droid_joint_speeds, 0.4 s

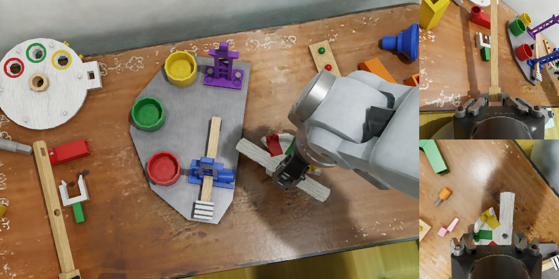R joints 50 72 -122 96 -69 33 6, 465 -121 54, 6 9 -99, -83 56 0, 75. L joints 151 -21 -64 -127 -103 10 4, 271 232 44, 53 -54 -66, 7 -75 66, 22. Camera 308 -7 864, 23 2 -97, 0 -100 -2

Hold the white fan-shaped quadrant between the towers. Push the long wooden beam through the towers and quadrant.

[0.02, 0.13, -0.02, 0.00, 0.54, -0.05, -0.36, 0.66, -0.07, -0.03, 0.21, 0.00, 0.06, 0.05, 0.28, 1.00]
